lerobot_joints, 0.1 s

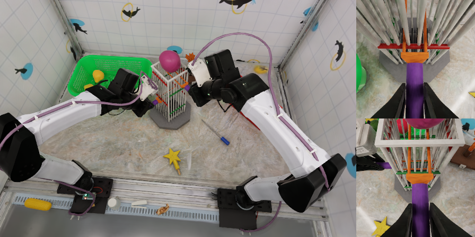R joints 36 78 82 -51 -7 -6, 290 -75 285, 50 48 -72, 70 -72 0, 18. L joints -32 80 57 -27 9 11, 306 86 160, 46 -47 -76, -71 -70 0, 18. Camera -156 -47 829, 52 2 -85, 8 -100 2
{"right_j1.pos": 35.9, "right_j2.pos": 77.8, "right_j3.pos": 81.8, "right_j4.pos": -50.8, "right_j5.pos": -6.6, "right_j6.pos": -6.0, "right_grip.pos": 18, "left_j1.pos": -32.2, "left_j2.pos": 80.2, "left_j3.pos": 56.9, "left_j4.pos": -27.4, "left_j5.pos": 9.2, "left_j6.pos": 11.1, "left_grip.pos": 18}

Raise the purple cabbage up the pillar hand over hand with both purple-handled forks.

{"right_j1.pos": 35.7, "right_j2.pos": 79.5, "right_j3.pos": 83.7, "right_j4.pos": -53.2, "right_j5.pos": -6.8, "right_j6.pos": -6.1, "right_grip.pos": 0, "left_j1.pos": -32.2, "left_j2.pos": 80.2, "left_j3.pos": 56.9, "left_j4.pos": -27.4, "left_j5.pos": 9.1, "left_j6.pos": 11.1, "left_grip.pos": 0}
